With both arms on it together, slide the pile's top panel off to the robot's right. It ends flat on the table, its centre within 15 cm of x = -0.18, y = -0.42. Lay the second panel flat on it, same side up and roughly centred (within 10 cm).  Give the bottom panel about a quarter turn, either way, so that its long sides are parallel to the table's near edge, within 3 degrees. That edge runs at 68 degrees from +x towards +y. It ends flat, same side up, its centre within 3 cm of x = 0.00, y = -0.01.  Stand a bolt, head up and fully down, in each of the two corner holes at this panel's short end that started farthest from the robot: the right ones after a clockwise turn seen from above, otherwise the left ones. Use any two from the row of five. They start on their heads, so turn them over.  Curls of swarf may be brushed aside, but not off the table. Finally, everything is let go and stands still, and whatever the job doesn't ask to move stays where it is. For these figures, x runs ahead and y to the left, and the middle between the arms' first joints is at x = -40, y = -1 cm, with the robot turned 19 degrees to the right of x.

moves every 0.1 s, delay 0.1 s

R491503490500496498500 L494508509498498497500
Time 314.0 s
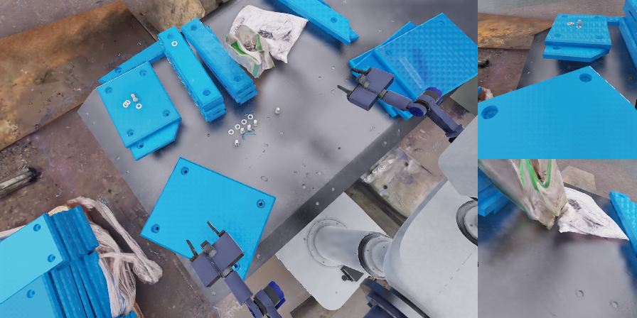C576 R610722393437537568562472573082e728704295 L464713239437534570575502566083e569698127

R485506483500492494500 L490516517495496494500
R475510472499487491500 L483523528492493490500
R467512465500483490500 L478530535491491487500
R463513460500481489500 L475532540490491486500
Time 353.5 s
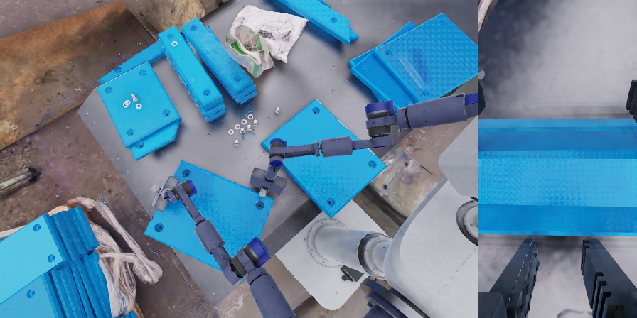C576 R527787281491596472408503539021e614685316 L406789282459589517540501592073e498698213

R498499496 L506500498499500497500
R498500496 L506500497499500497500
R500500495 L507500498499500497500
R502499494 L509501499498500497500
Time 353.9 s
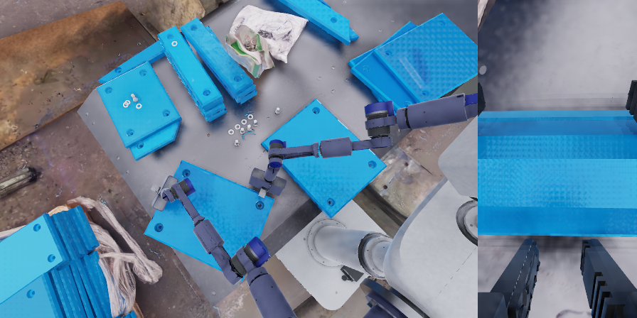C576 R527787281492596473408503539021e613684315 L407787282461591516540501592073e498698214

R505499493500502500500 L509502500498501497500
R506499492 L511502501499502496500
R509500490500502500500 L513501501498503495500
R510499488 L515502501498503495500
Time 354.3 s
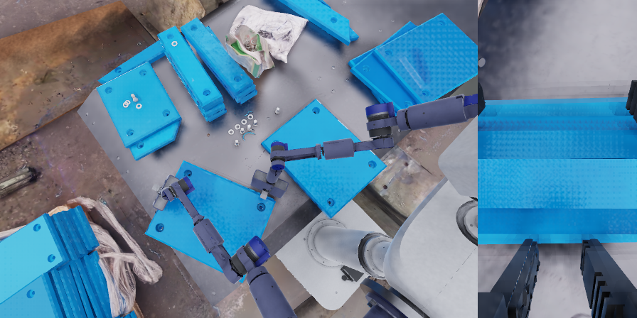C576 R530787278491596474409503542021e617688315 L410786282466593515542501591073e498697215

R510499487499502500500 L515501502498503495500
R510500488499503500500 L516501501498503495500
R511500487501503499500 L516501501498503495500
R510499487502503499500 L516502501498503495500
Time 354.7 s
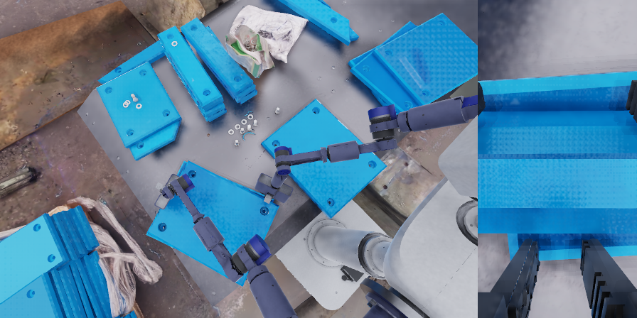C576 R533786274490596474411503546021e622692315 L415786283471595514545501589073e499697216

R510498488503503498500e506506490 L516502501498503495500
R510498488505502497500e502503487 L516502500497503495500
R509499487505502497500 L516501500497504496500
R509499487504503498500 L516501500498504496500
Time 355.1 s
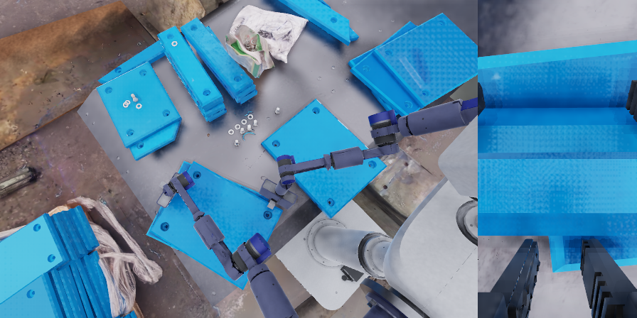C576 R538786269493598481413503550021e624694312 L420786283477597512549501587073e499696217

R509498486503503498500 L517502500498504495500
R508498486503503498500 L516501500498504496500
R508498486503503498500 L515501499497503496500
R508498487503503498500 L516502498497503495500
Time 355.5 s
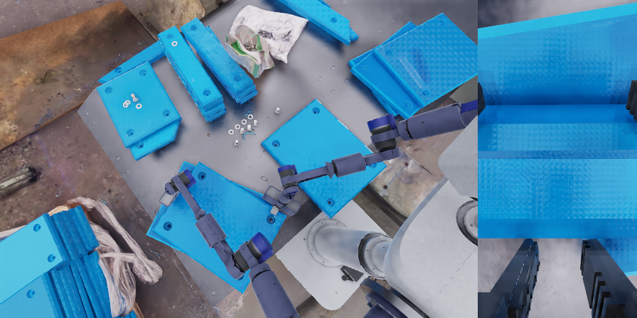C576 R542785264495599487416503554021e624695308 L425786284483598510553501585073e500697218

R508499487502503499500 L516501500498504496500
R508498486501503499500 L516501499498504496500
R508499486501503499500 L516501499497504496500
R508499486502503499500 L515501499497504496500
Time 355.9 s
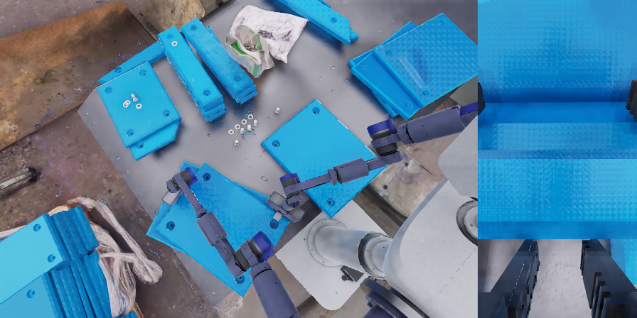C576 R546785258497599490419503558021e625695304 L430786284488599508557500582073e501696219

R508499486501503499500 L515501498498504496500
R507498486501503499500 L515501498498504497500
R507498486501503499500 L516502498497503497500
R507498485500503500500 L515501497497503496500
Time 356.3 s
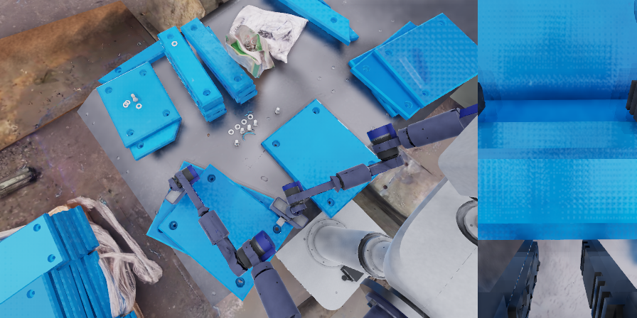C576 R550784253498600493421503562021e626696301 L436786284492600506561500579073e502696219

R507499486500503500500 L515501497498504496500
R507499486500503499500 L515501498498504497500
R507499486500503499500 L515501498498504497500
R507499485500503500500 L515501497498504497500
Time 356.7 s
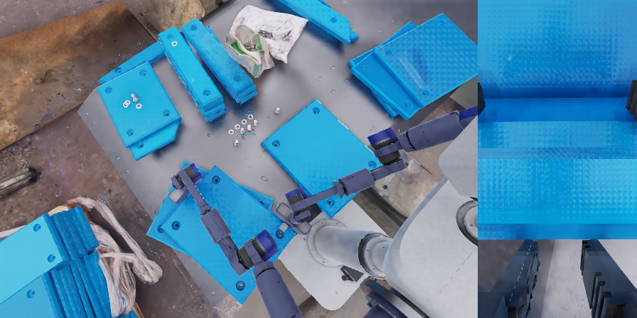C576 R553784247499600493424504565021e627697297 L441786283496600503565500576073e504697220

R507499485500503500500 L515501497498504498500
R506499485500503500500 L515501497499504498500
R506499485500503500500 L514501496499503499500
R506499485500503500500 L515501496499503499500
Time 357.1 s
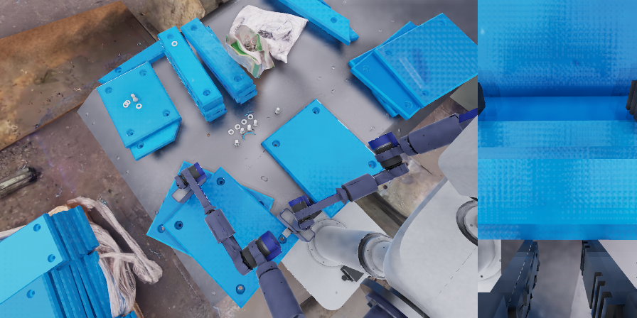C576 R556784241499600494427503569021e629698294 L446785283498600502568500573073e506698220

R510496498 L504498504
R514493512e520514511 L492495511
R515482516e521515515 L492477509
R517473518 L496463503
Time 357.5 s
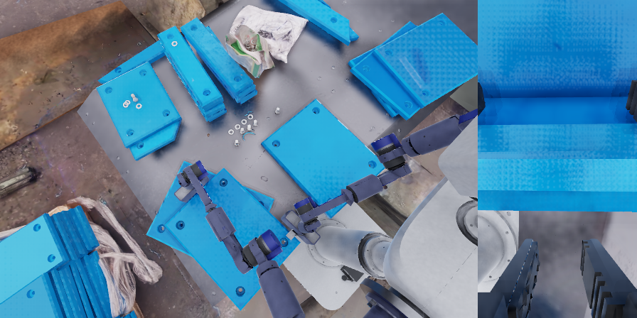C576 R560780241498600493429503570021e634701296 L449784284501600499570500571073e507697220

R528477527499501501500 L495461493502508500500
R537483536498501502500 L494464482504515500500
R542492540498501502509 L492480470506521500500
R545501541498501502509 L493498460507527499500
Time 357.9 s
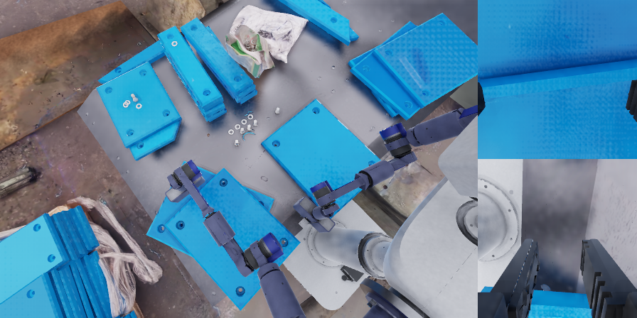C576 R573770253495599491429503571023e648708309 L446768280501600504582497558073e508700216

R546504541498501503509 L491501455508529499500
R546504542498502503506e560506536 L491501453508531499500
R547505543498502502508e560501534 L489501452508532499500
R546504541498501502506 L489501453508532499500
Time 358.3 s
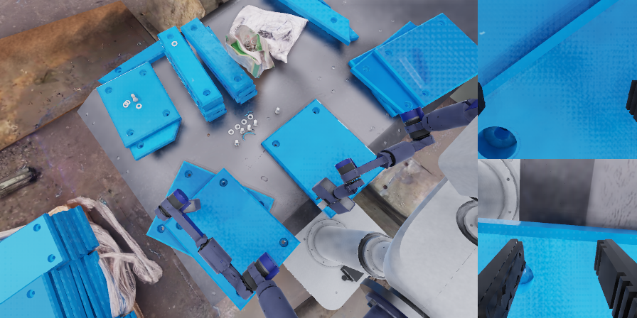C576 R592771270491599487430503572036e671711327 L442768261507599515599491512073e506707199

R547504542499501502508 L489500452508532499500
R546503541498501502506 L490500452508531499500
R546503541498501502507 L490500456507528499500
R547503543498502502505e561469533 L490499460506526499500
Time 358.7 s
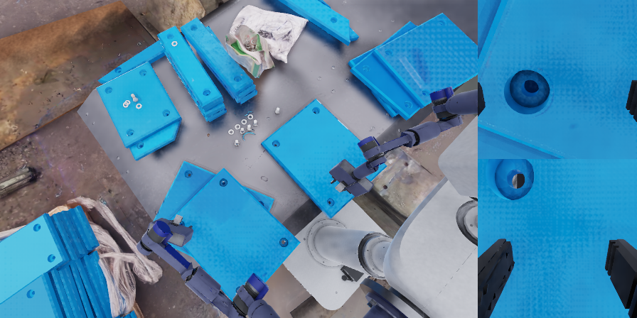C576 R611772288487598484431503573047e696705344 L438768242517596522592492462073e499709181

R547503543498502502508e561463531 L492499467506523500500
R547503542498502502506 L493500472505518499500
R547503541498501502508 L495500478503513499500
R548504542498501502506 L496499485502509500500
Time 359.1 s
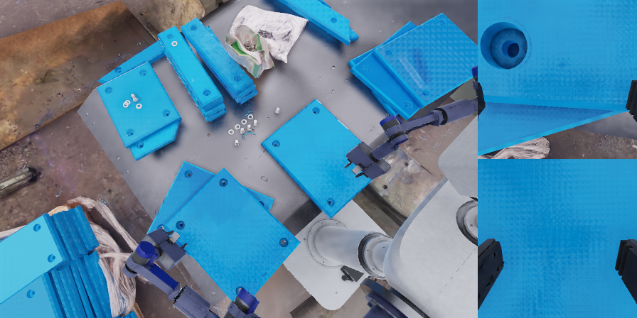C576 R630773305482596480433503574058e720688358 L435768228525594523575496434073e493707171

R548503542498502502508 L498499492501505500500
R547502542498502502506 L499500498
R544502540498501501507
R542502538499501501505
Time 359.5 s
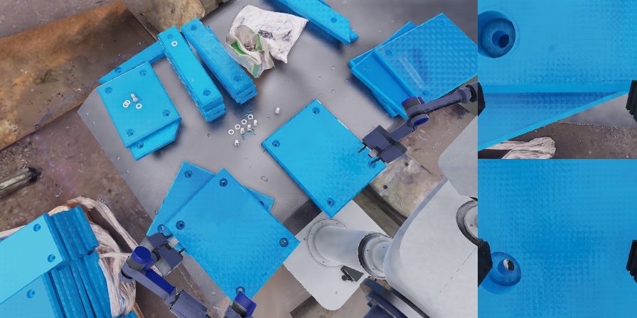C576 R649773322478595477434503575069e736663369 L434767225527594523571497430073e492706169

R534502530499502501505
R525501523
R512501512
R504501504
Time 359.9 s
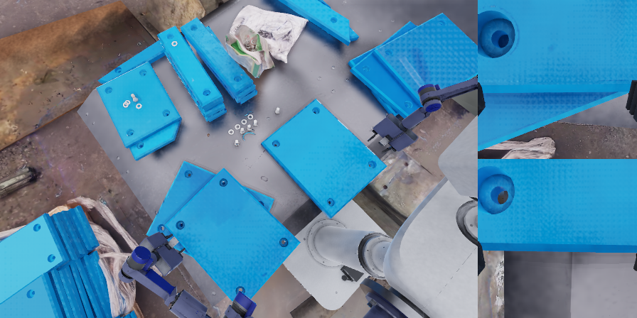C576 R661774334476594476435503576075e741648372 L434767225527594523571497430073e492706168

hold
hold
R504506500503500497500 L505502490497500503500
R509510499506500493500 L509505480494500506500
R513515498509500489500 L515509469491500509500
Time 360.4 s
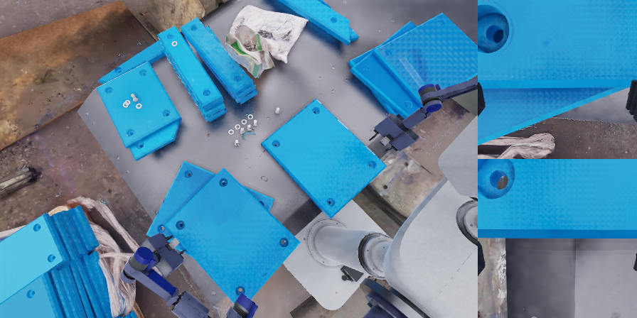C576 R664775334480596478436504577075e741649372 L435768222524595520571497430073e494707166

R517519498512499486500 L520511461489500511500
R513519497510499488500 L521513462489500511500
R509520497508499491500 L520515463489500510500
R504521497504500495500 L515518475492500507500
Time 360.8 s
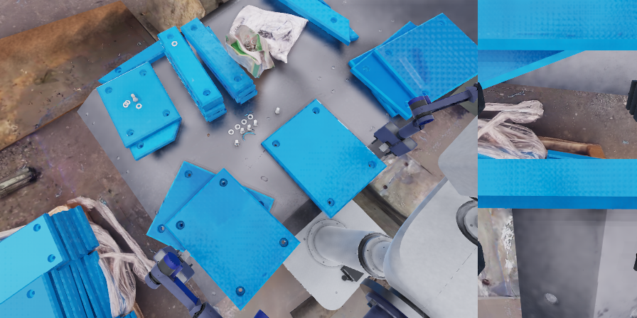C576 R671783333498600493436504576075e739661368 L442772207508600504572497431073e506710154

R500522496 L510521486496500504500
R498521497 L507522495
R497519496 L505522499
R495510495 L503521501
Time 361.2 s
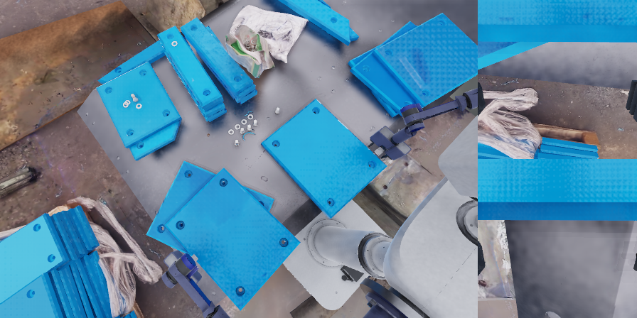C576 R671792332501600495436504577075e736670364 L446781202502600499572498431073e513711149

R493503494 L503520501
R496501497 L506512504
L508503507
L507500507
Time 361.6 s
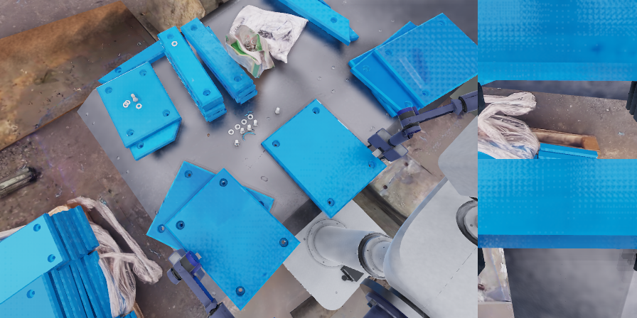C576 R670794331502600496436504577075e735673362 L448788203502600498572497431073e515712150

L506500506
L507500507
L508500507
L509500509
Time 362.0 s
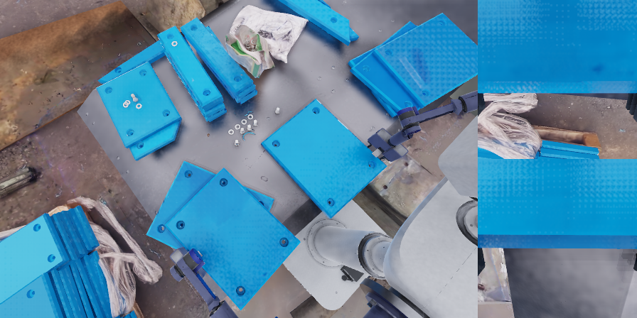C576 R670794331502600496436504577075e735673362 L449787204501600497571497430073e516712151

L510500509
L513500511
L515500513
L520500517500500499500
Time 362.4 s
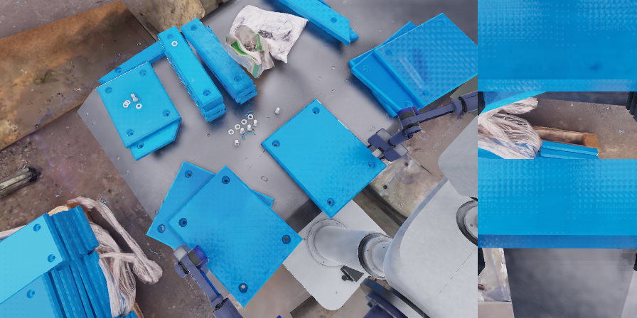C576 R670794331502600496436504577075e735673362 L452787207500600497572498430073e518713153

L521499518
L521499518
L522500518
L523499519
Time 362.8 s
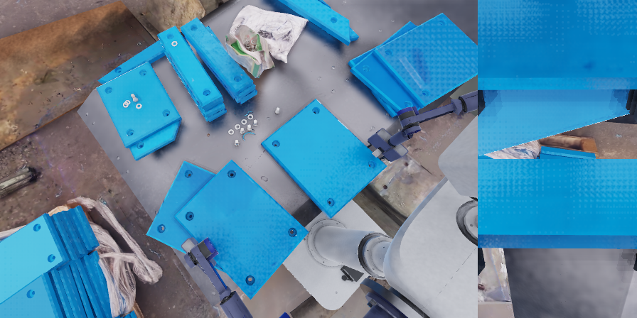C576 R670794331502600496436504577075e735673362 L460787214500600496572497431073e522714156

L522499520
L522499519e507501505
L522499518501501499500e506501504
L522499518
